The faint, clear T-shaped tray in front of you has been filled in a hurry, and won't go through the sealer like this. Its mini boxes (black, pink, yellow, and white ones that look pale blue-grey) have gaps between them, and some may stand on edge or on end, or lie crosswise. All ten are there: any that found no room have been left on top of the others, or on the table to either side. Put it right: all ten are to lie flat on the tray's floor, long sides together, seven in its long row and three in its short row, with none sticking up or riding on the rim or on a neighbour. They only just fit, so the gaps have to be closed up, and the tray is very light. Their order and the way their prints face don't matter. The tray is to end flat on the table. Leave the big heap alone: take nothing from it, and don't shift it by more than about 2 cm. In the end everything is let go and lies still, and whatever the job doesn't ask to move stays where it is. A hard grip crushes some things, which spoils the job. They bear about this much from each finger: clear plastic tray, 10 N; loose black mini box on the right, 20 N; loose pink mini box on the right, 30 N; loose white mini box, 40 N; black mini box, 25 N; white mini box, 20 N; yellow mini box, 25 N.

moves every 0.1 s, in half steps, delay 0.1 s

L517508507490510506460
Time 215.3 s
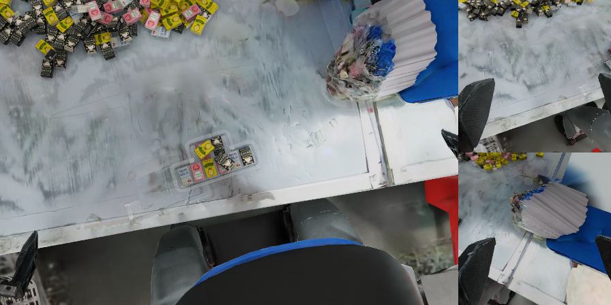C582 R568656286453557567582500557083e568642217 L432661252513559580599497486082e463646192

L534518513478520513460
L553530520470528519460
L562536525470530521460e466476489
L566542526470528519463e464480496
L569544527473526516480
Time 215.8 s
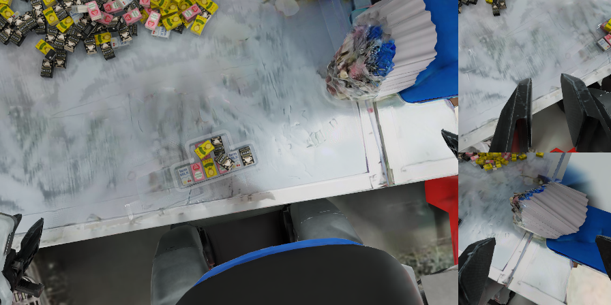C582 R568656286453557567582500557083e568642217 L441666256519573565595503470011e459644192

L556538521480518511500
L553538520480516513500
L554542521479518515500
L554542521480518513500
L557546517480518513500
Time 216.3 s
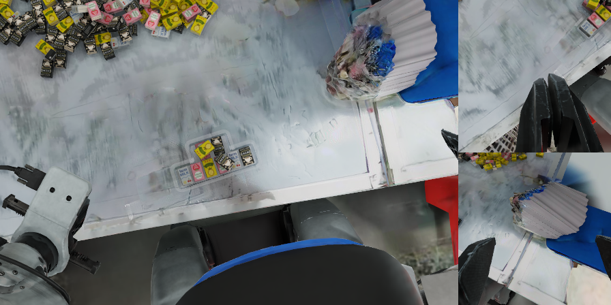C582 R568656286453557567582500557083e568642217 L455675261521585549588505454000e452644198

L557548519479518515500
L554548516477518515500
L552552514475518516500
L554554514475520516500
L546550512477516515500e523518570
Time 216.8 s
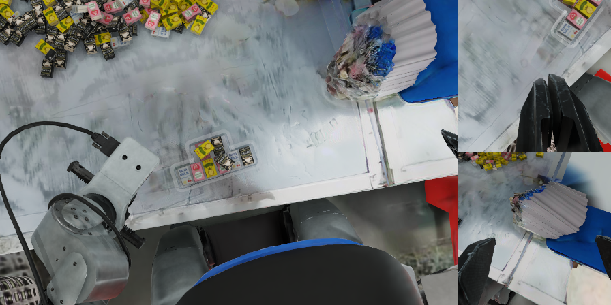C582 R568656286453557567582500557083e568642217 L468685267519593532579505440000e449646214

L543548509479516515500e531516562
L534540513481516516500
L529534516486516515500
L522528512488512513500
L518522509489512510500
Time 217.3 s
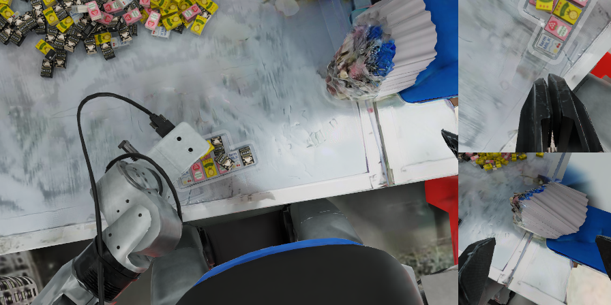C582 R568656286453557567582500557083e568642217 L477694269514598516571501429000e454649228

L515516512491510510500
L516512510492510506500e523504523
L514510508493508504500e523504516
L504506516498508508500
L504504516500508508500
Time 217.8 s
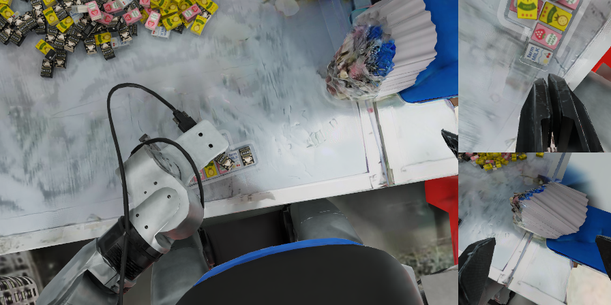C582 R568656286453557567582500557083e568642217 L481698269510599507566498425000e458649232

L506502516500506506500
L507502514501506504500
L507500514499506504500
L507498514
L505496512
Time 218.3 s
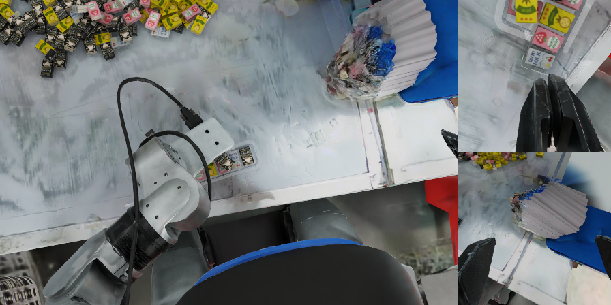C582 R568656286453557567582500557083e568642217 L481700270506600503563498423000e460649235

L504496509
L504494509
L504494509
L504494509
L504496509
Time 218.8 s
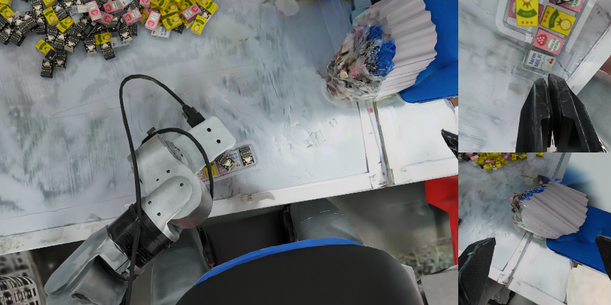C582 R568656286453557567582500557083e568642217 L481700270506600502563498422000e460649236

L503498505
hold
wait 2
L500510506
L503520511502502501500
L500532506
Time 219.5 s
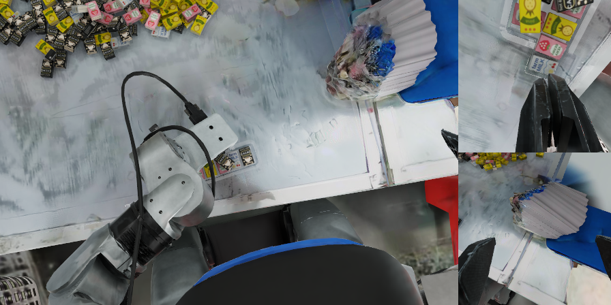C582 R568656286453557567582500557083e568642217 L482700272506600504562499421000e461649236

L498536499
L498534499
L500520500
L499510498
L499504498
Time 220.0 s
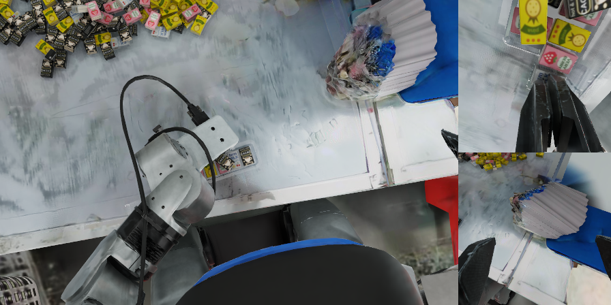C582 R568656286453557567582500557083e568642217 L482706273506600504561500421000e465651234

L507504498
L513504499
L516502502
L512502501
L510502501e519504497
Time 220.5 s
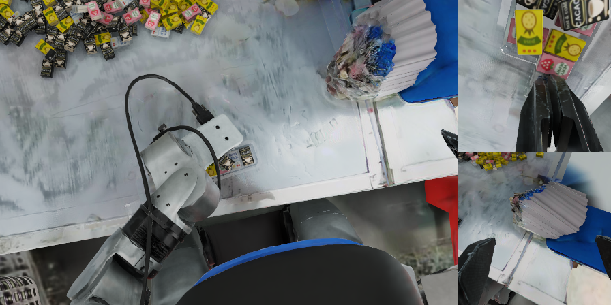C582 R568656286453557567582500557083e568642217 L484707273506600504562499421000e466651235

L510502501e520506495
L507500504
L503500503
hold
hold
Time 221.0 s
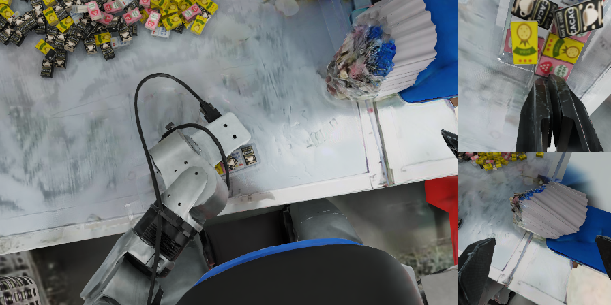C582 R568656286453557567582500557083e568642217 L487707274507600504562499421000e469652235

hold
hold
hold
hold
hold
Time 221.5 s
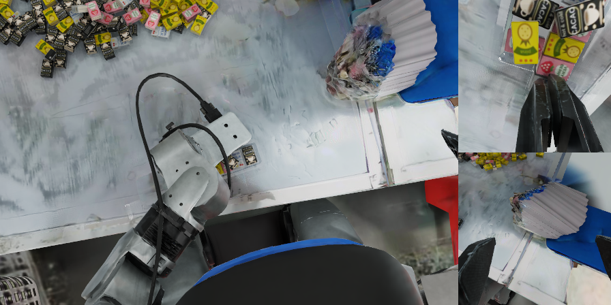C582 R568656286453557567582500557083e568642217 L487707274506600504562499421000e469652235

L500494500
L500488500
L500486500500518500500
L496486501500534500500
L498488499501546498500
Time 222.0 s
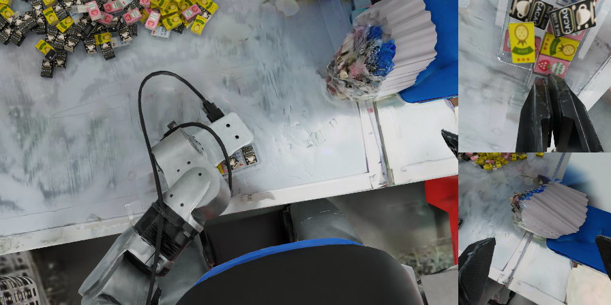C582 R568656286453557567582500557083e568642217 L487705274506600503557499418000e468651236

L501490498501548498500
L507492496499548496500
L505492495499548496500
L505494495499548496500
L503494497499548496500
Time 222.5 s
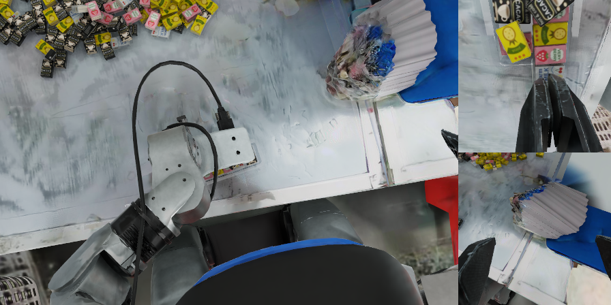C582 R568656286453557567582500557083e568642217 L485703273506600501526500403000e461649237

L505494497499548496500
L503494497497548497500
L503496495497548497500
L502496494497548497500
L500498494497546497500e473476518
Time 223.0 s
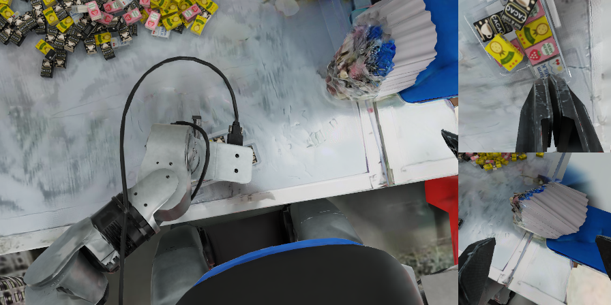C582 R568656286453557567582500557083e568642217 L485702273506600498489499401000e456646238

L499500496497546495500e474474518
L498502491497546495500
L501502490497546495500
L499500496499546498500
L499500498497544497500
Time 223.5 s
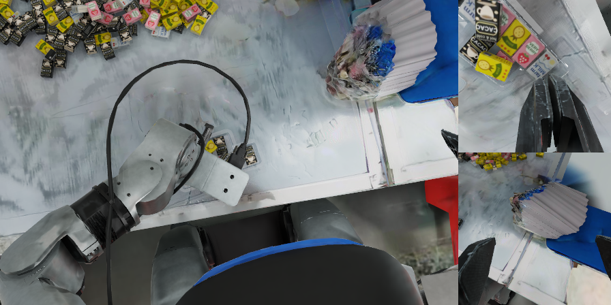C582 R568656286453557567582500557083e568642217 L484703272505600496454499411000e451641242

L495502497497544497500
L495502497497544497500
L495502497497544497500
L495504497497544497500
L495504497497542497500
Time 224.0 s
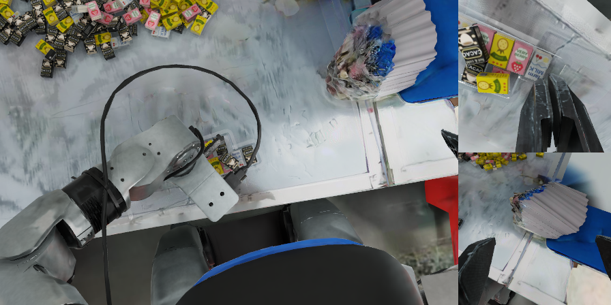C582 R568656286453557567582500557083e568642217 L483703272503600493425498434000e450638245

L495504497499542498500
L494506498499544498500
L496508501499546498500
L496506501499528498500
L496502501499510498500
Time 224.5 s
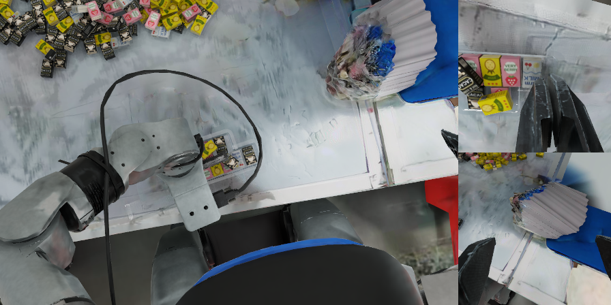C582 R568656286453557567582500557083e568642217 L482705271501600491407498463000e451635249

hold
L497496503
L498496506
L498496506
L501496504
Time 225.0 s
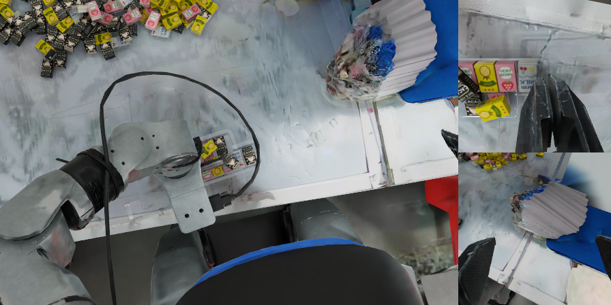C582 R568656286453557567582500557083e568642217 L482705270501600490406498467000e451635250

L501496504
L501498502
hold
hold
L500500500
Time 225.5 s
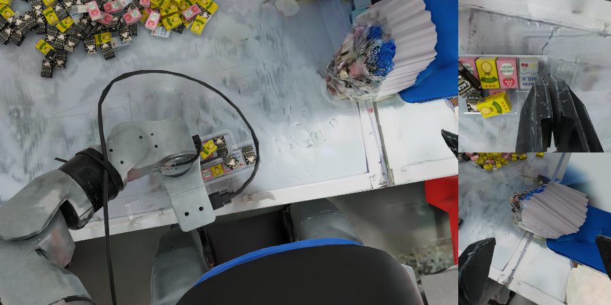C582 R568656286453557567582500557083e568642217 L482705271502600491406498466000e451635250

L499504498
L499508498
L499512498
L499514498
L503510497
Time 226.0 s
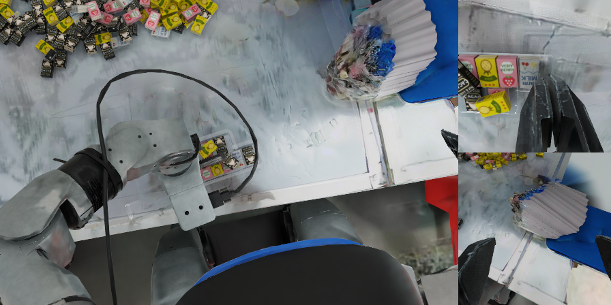C582 R568656286453557567582500557083e568642217 L482706271503600491407499464000e451635250

L507506498
L505504497499504502514
L501504498499504502512
L499504498501504502508
L501504498
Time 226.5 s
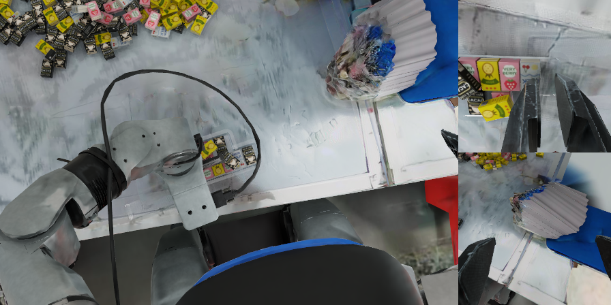C582 R568656286453557567582500557083e568642217 L483706271503600490407499464011e452635250

hold
L501502496
L501502496499502502488
L501502496499500502488
hold
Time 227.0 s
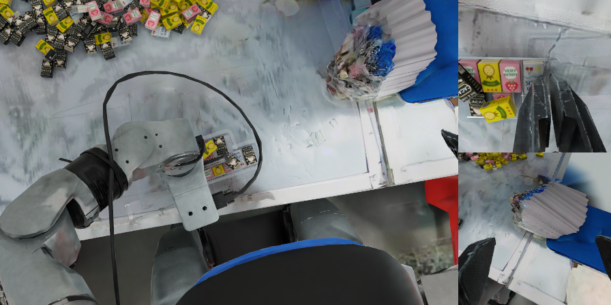C582 R568656286453557567582500557083e568642217 L483707271502600491406499466001e452635250

hold
hold
hold
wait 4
L502500501501500498514
L499500502501500498512
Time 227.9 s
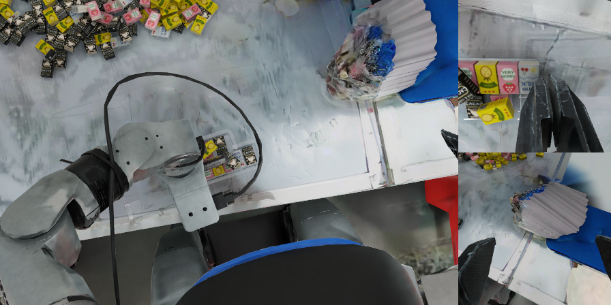C582 R568656286453557567582500557083e568642217 L483707271501600491406498465001e453636250

L500500500500500500508
hold
hold
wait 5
L499500502500500500495
L499500502500500500495
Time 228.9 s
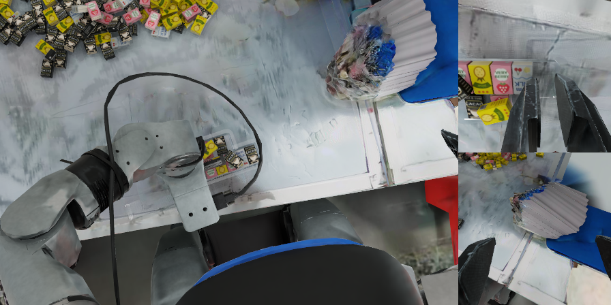C582 R568656286453557567582500557083e568642217 L483707271501600491406498465009e453636250

hold
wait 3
L502494501
L502490501
L502484501
L499478502
